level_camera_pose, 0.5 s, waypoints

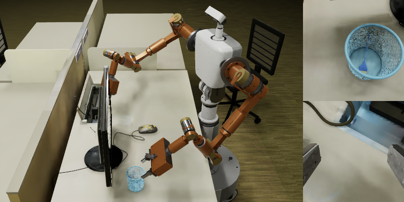R -288 1109 1636, -27 92 -29, -49 13 86, 55. L -35 1072 1017, -72 69 -1, -4 -4 100, 84. Camera 1237, 0 56 83, 100 0 0
R428777659473592471451513586055 L491768504428569499496496600084

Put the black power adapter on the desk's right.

R408793680472596500499500600056 L491768504429570500496496600083
